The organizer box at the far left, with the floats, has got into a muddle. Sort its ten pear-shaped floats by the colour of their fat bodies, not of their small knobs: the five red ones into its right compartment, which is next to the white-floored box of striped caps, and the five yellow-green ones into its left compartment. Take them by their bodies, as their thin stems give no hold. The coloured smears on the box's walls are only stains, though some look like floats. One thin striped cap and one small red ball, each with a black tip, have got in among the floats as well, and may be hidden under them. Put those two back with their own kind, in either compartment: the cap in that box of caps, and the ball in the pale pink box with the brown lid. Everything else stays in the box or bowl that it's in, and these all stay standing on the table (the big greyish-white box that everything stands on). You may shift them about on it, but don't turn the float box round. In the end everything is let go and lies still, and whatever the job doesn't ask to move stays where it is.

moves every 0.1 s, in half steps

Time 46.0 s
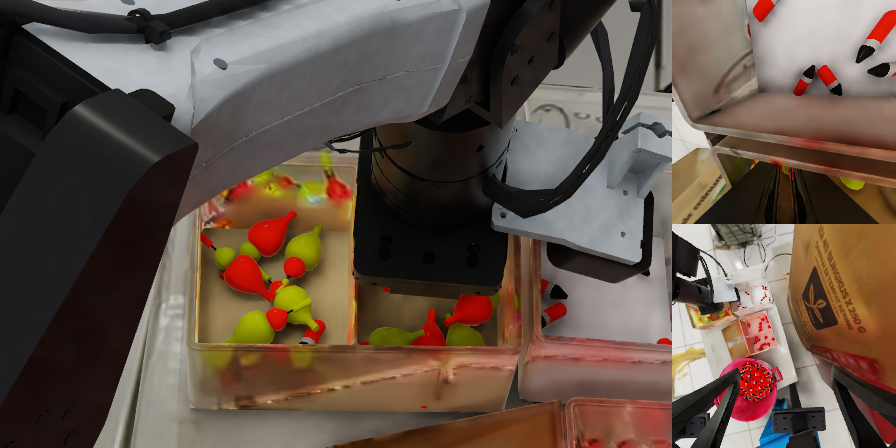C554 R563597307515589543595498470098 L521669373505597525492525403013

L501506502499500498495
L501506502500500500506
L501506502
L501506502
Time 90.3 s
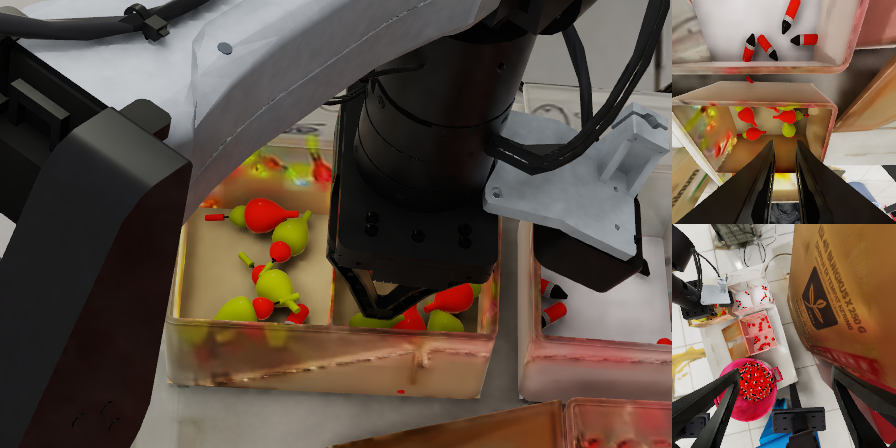C554 R563597307515589543595498470098 L515661362491600500495500400024

L499528496
L499522496
L498520497
L498514497
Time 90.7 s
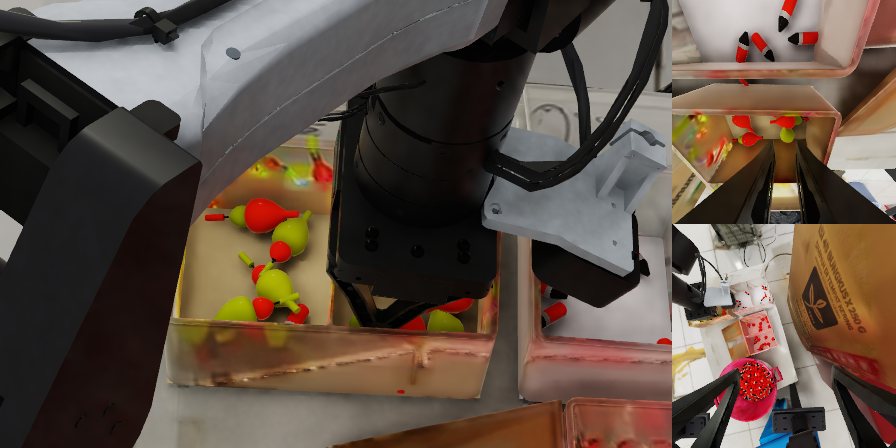C554 R563597307515589543595498470098 L516663362491600500494500400024

L499510498
L498510497
L498510497
L498510497
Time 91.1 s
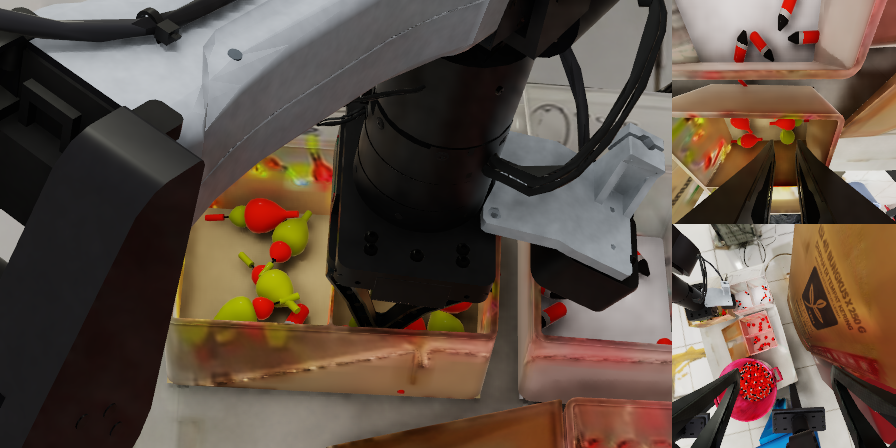C554 R563597307515589543595498470098 L515663361490600500495499400024

L499506498
hold
hold
hold
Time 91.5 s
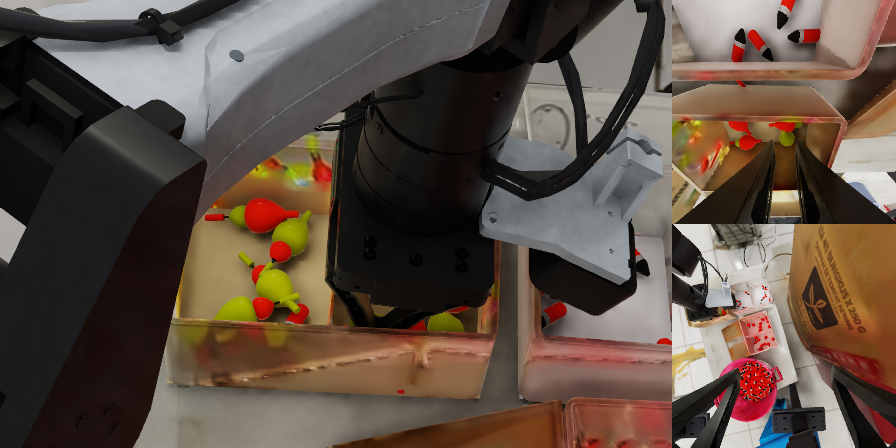C554 R563597307515589543595498470098 L515664361490600500495499400023

hold
L499508498
L499512498
L499514498
L500512503
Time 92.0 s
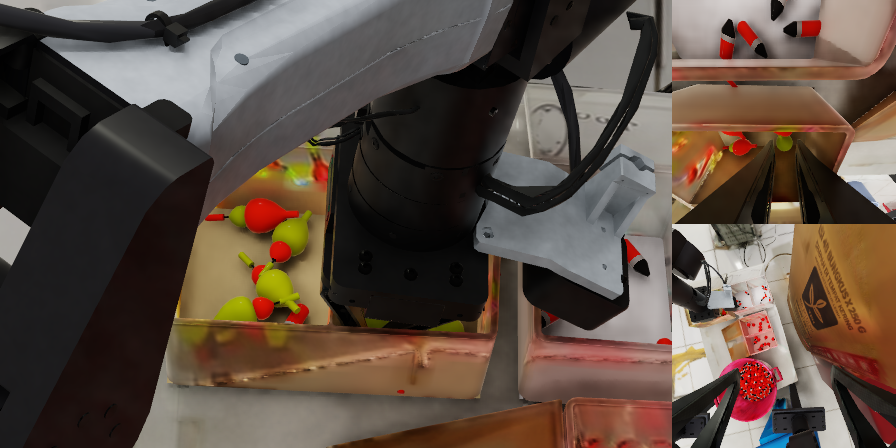C554 R563597307515589543595498470098 L515666361490599499495498400023

L501512504
L500510503
L498508501
L498506501
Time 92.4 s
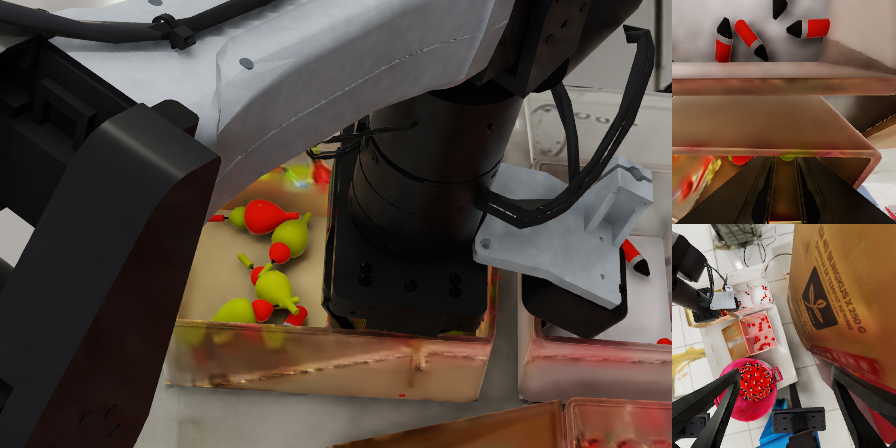C554 R563597307515589543595498470098 L515668361491600500495499400023

L497502500
hold
L497498500500500500495
L496498498498500501495
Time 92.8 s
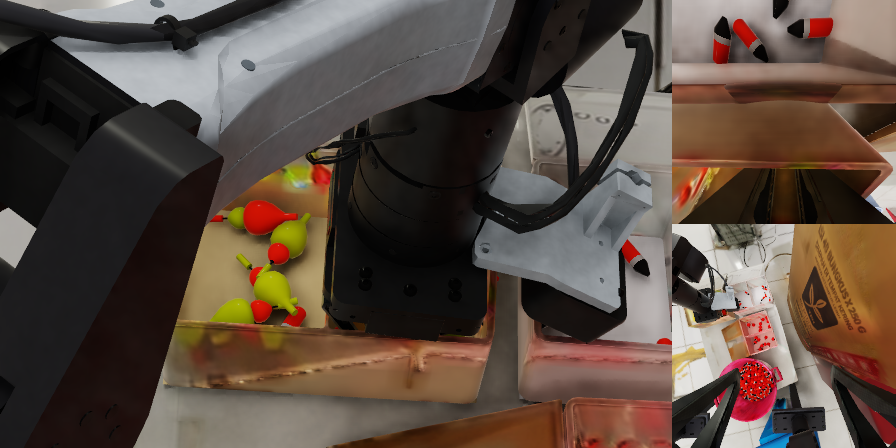C554 R563597307515589543595498470098 L515669361491600500495499400020

L494496499498500501493
L497496500500500500493
L497496500500500500493
L497496500500500500493
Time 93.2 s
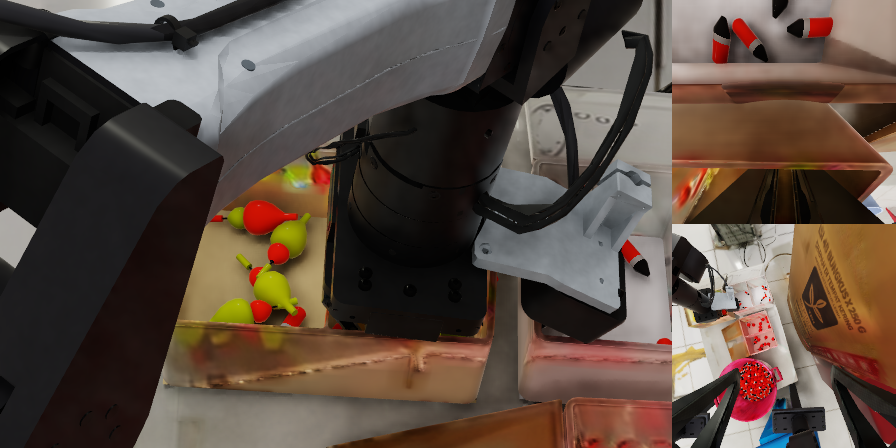C554 R563597307515589543595498470098 L515669361491600500495499400016

L497496500500500500495
L497496500500500500495
L497496500500500500506
L497496500
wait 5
L500486500
L502474499
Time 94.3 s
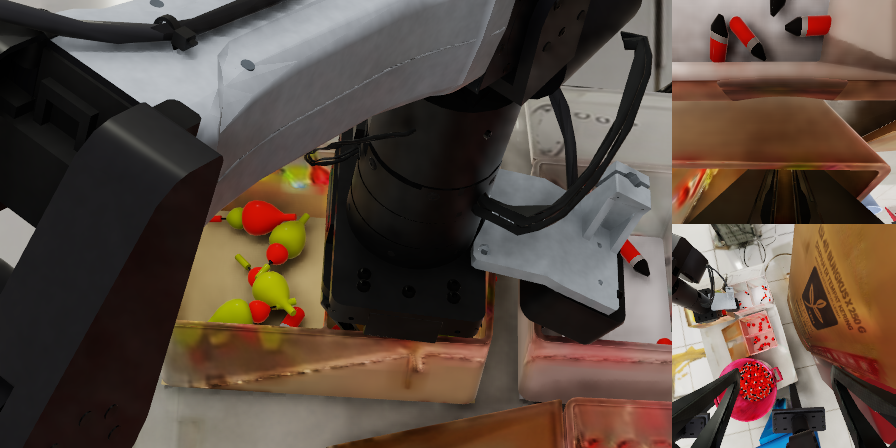C554 R563597307515589543595498470098 L515669361490600499495499400016

L504454499
L508434504
L512414509
L509410505
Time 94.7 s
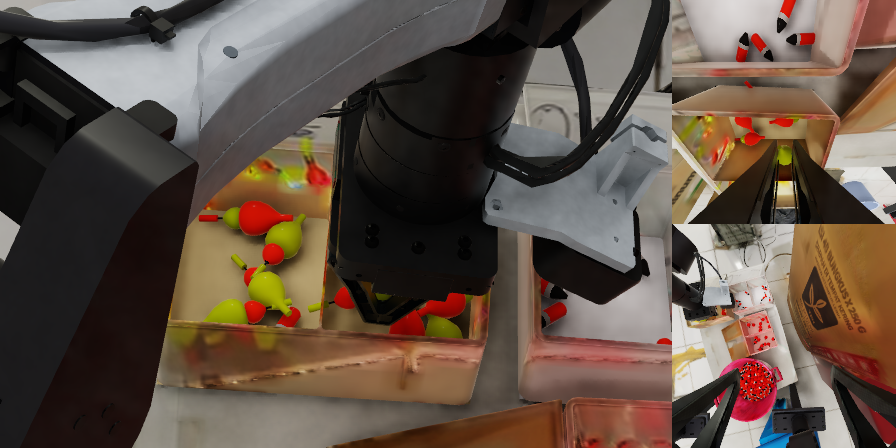C554 R563597307515589543595498470098 L516659362491600501495500400016

L506428498
L501454492
L499490488494500505500
L500512490494500505500
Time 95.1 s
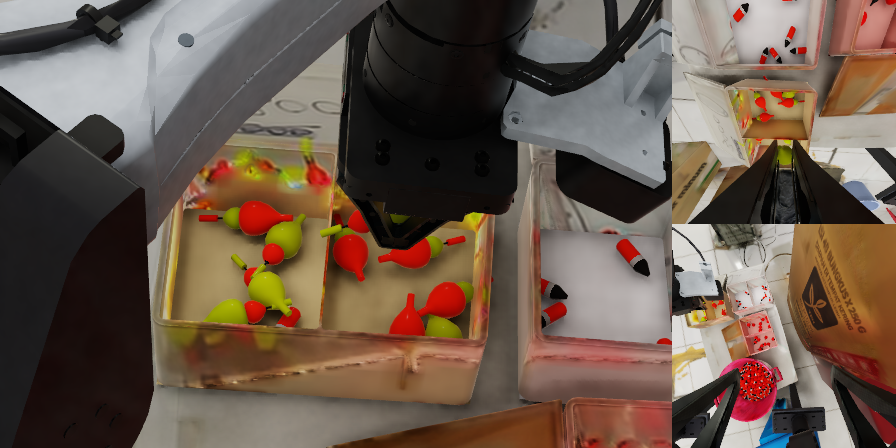C554 R563597307515589543595498470098 L516648362493600503495502400016

L502528493494500505500
L506528498495500504500
L507526499
L508526501
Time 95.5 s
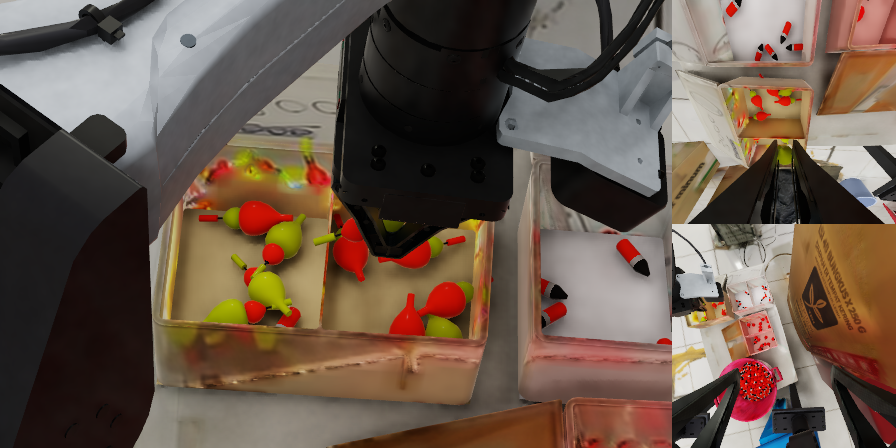C554 R563597307515589543595498470098 L516648361492600501495501400016

L508524501
L508518504
L507506505
L505496506
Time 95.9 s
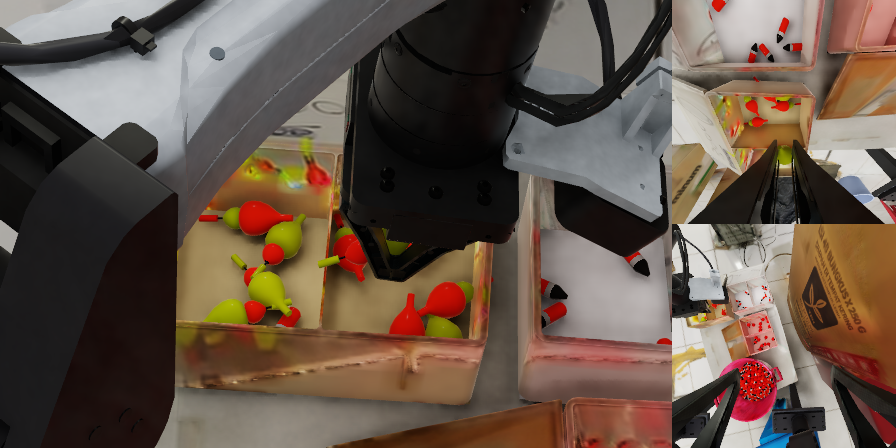C554 R563597307515589543595498470098 L516652361490600499495499400016

L504494505
L502496503
hold
hold
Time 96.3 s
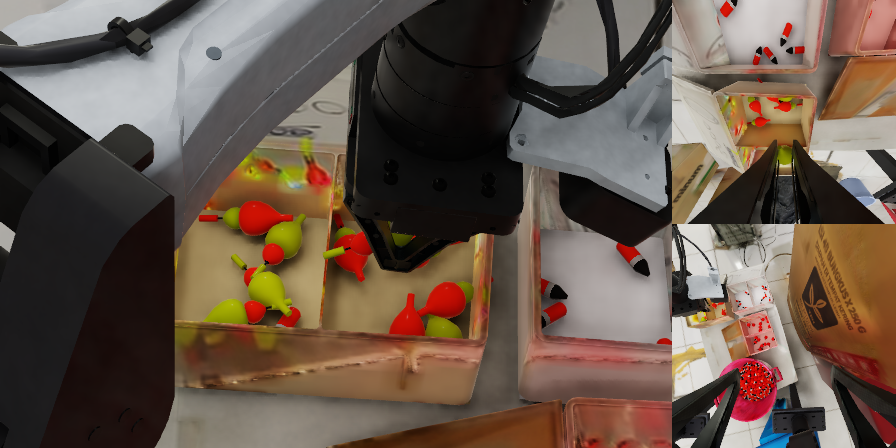C554 R563597307515589543595498470098 L517651361491600500495500400016

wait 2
L485496507
L471488512499500498500
L447484524499500496500
L425480531498500494500
L424474532499502493500
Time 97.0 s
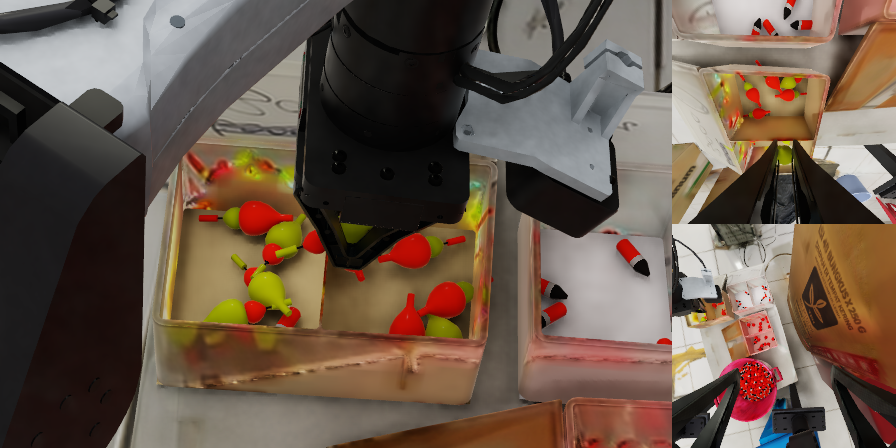C554 R563597307515589543595498470098 L509653364490599496497496400016

L433482535506504488500
L445500531507506487500
L460510524507508487500
L483522524510508487500
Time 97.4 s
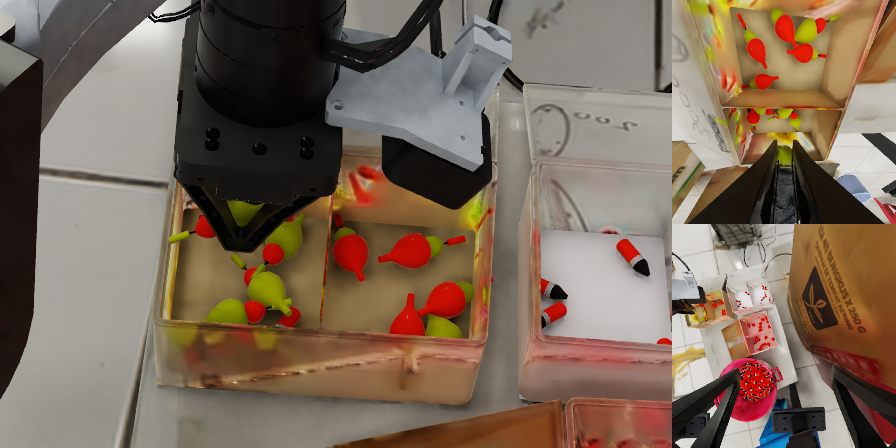C554 R563597307515589543595498470098 L499657367493600494499493400016

L498524520510508487500
L502518516511506489500
L505498516511506489500
L506494513513504490500
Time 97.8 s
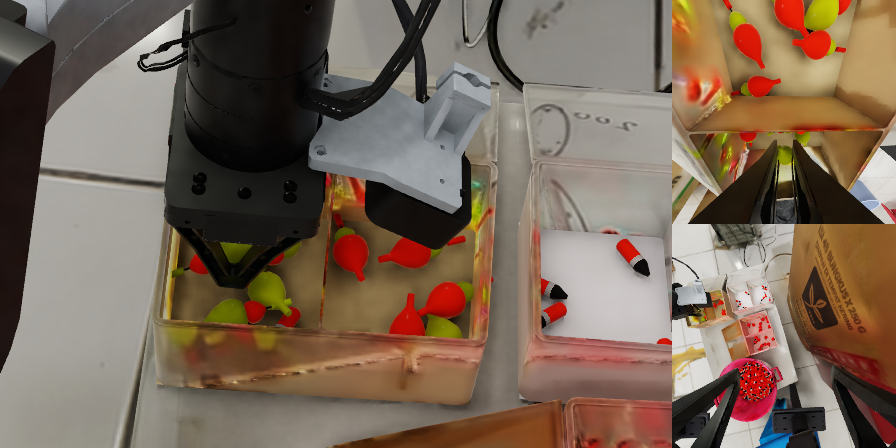C554 R563597307515589543595498470098 L499665368495600494497494400016

L504490512511504491500
L501494507509504493500
L500490510508504494500
L499490508508504494500
